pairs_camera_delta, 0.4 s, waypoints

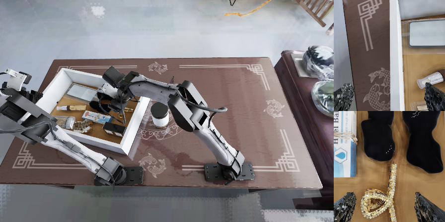R -238 -32 806, -45 31 84, 30 -83 47, 69. L -615 -84 757, 5 -21 98, 94 33 2, 80. Camera 746, -3 -50 -87

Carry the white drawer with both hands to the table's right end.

R: position x=+24 y=-28 z=-64 rotation rx=+4.0 ry=+16.1 rz=+28.4 grip=+11 | L: grip=-1
